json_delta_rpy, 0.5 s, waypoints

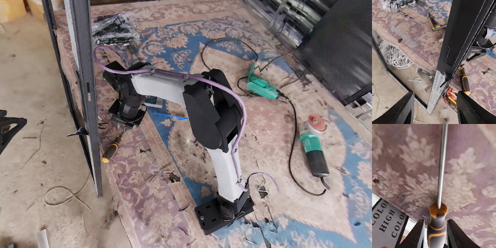R 368 -14 58, -4 27 -96, -63 -76 -19, 20. L 310 198 297, 60 -56 -57, -68 -74 2, 39. Camera 22 23 675, 40 -36 -84, -38 -90 20

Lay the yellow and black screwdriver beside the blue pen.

{"right": {"position": {"x": 6.3, "y": -0.7, "z": -19.2}, "rotation": {"roll": -0.8, "pitch": -1.2, "yaw": -2.2}}, "left": {"position": {"x": 0.0, "y": 0.0, "z": -0.1}, "grip": 0.42}}
